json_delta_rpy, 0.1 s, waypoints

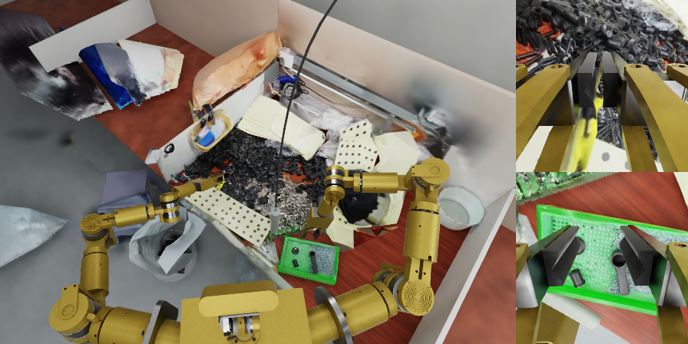R 332 -278 126, 1 9 -100, -15 -98 -9, 38. L 667 78 140, 61 -52 -60, -33 -85 40, 6. Camera -129 -39 1346, 55 -3 -83, -8 -100 -2

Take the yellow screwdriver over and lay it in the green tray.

{"right": {"position": {"x": 56.5, "y": 20.5, "z": 25.2}, "rotation": {"roll": 6.0, "pitch": -1.4, "yaw": -1.3}, "grip": 0.49}, "left": {"position": {"x": -17.4, "y": -34.0, "z": -1.8}, "rotation": {"roll": -8.8, "pitch": 5.7, "yaw": 3.1}, "grip": 0.00}}
